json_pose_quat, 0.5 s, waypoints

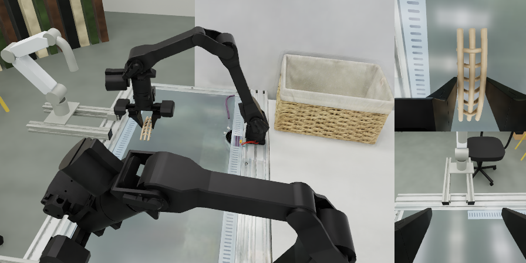R -354 -302 275, -77 0 -64, 1 100 0, 86. L -364 234 69, 1 0 -100, 100 7 2, 28. Camera -80 -596 774, -11 76 -65, 99 14 1
{"right": {"position": [-0.354, -0.302, 0.275], "rotation": [0.426, -0.003, -0.905, 0.000], "gripper": 0.086}, "left": {"position": [-0.364, 0.234, 0.069], "rotation": [0.004, 0.682, 0.731, 0.007], "gripper": 0.028}}

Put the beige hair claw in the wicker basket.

{"left": {"position": [-0.232, 0.349, 0.161], "rotation": [-0.024, 0.682, 0.731, -0.012], "gripper": 0.000}}
